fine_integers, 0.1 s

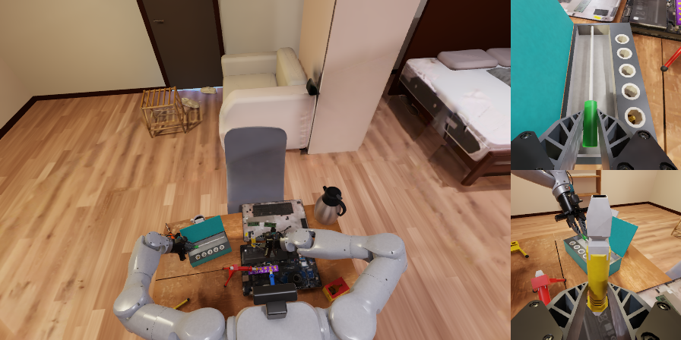R 394 40 187, 31 83 -46, 94 -35 0, 18. L 446 356 69, 23 -59 -77, -95 -32 -4, 14. Camera -90 41 1251, 66 -3 -75, -9 -100 -3
39409,4000,18655,-18691,-12920,-11325,1792,44575,35623,6940,21439,-15684,8032,1355

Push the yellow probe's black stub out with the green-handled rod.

39395,4004,18662,-18675,-12936,-11319,0,44472,35664,6030,21457,-15671,7994,0
